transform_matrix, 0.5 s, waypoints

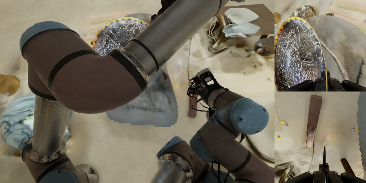R 380 -260 205, 69 -2 -72, 2 100 -1, 4. L 599 -56 312, -2 47 -88, 73 -60 -34, 4. Camera 71 4 750, 46 1 -89, 1 -100 0
right matrix: -0.721 0.016 0.693 0.380 0.002 1.000 -0.021 -0.260 -0.693 -0.013 -0.721 0.205; gripper: 0.004
left matrix: 0.688 0.726 -0.019 0.599 0.646 -0.600 0.472 -0.056 0.332 -0.337 -0.881 0.312; gripper: 0.004

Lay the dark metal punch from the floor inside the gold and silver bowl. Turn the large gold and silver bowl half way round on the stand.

right matrix: -0.721 0.016 0.693 0.380 0.002 1.000 -0.021 -0.260 -0.693 -0.014 -0.721 0.205; gripper: 0.000
left matrix: 0.688 0.725 -0.019 0.600 0.645 -0.600 0.473 -0.060 0.332 -0.338 -0.881 0.316; gripper: 0.028
